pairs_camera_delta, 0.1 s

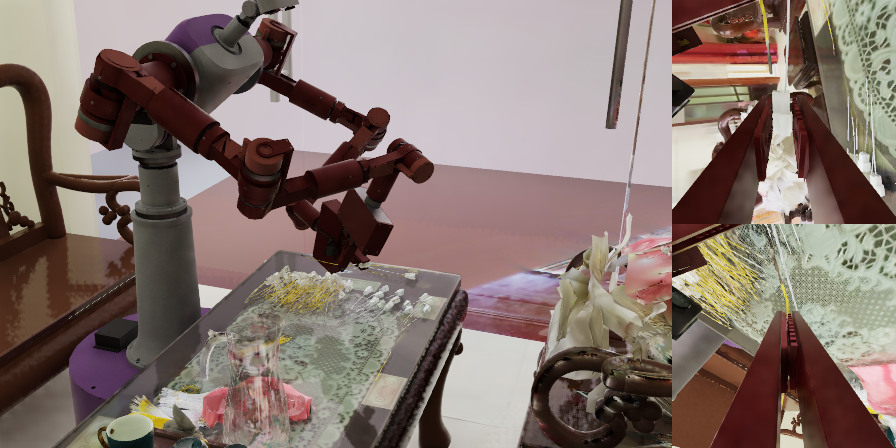R 17 86 1789, -39 82 41, 34 54 -77, 0. L 62 90 1840, 58 51 -63, -16 84 52, 12. Camera 866, 0 -94 -34

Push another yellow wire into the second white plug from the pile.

R: position x=+3 y=+1 z=+0 rotation rx=+0.1 ry=-0.2 rz=-0.5 grip=-1 | L: position x=+0 y=+0 z=+0 rotation rx=+0.1 ry=-0.1 rz=+0.1 grip=-12
